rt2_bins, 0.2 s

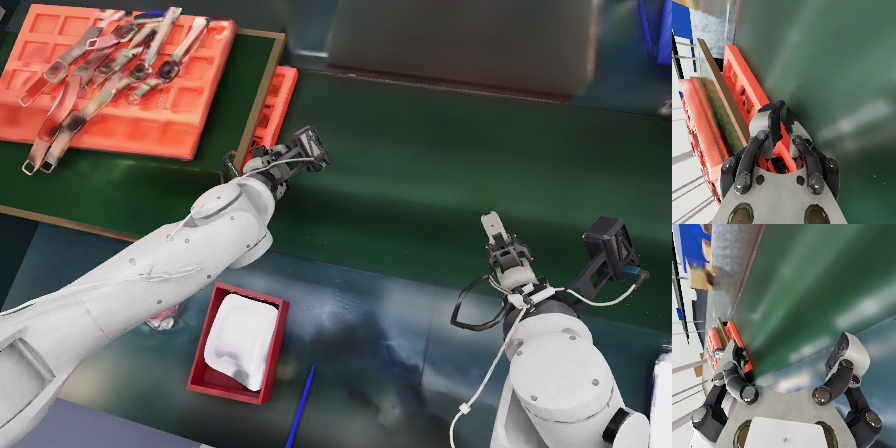R 506 -264 126, 72 14 -68, -49 -60 -64, 120. L 626 129 13, 73 9 -67, -54 -52 -66, 0. Camera 338 -135 710, 25 18 -95, 24 -96 -12

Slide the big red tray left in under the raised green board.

0 128 128 128 128 128 128 0 128 130 128 128 129 128 255
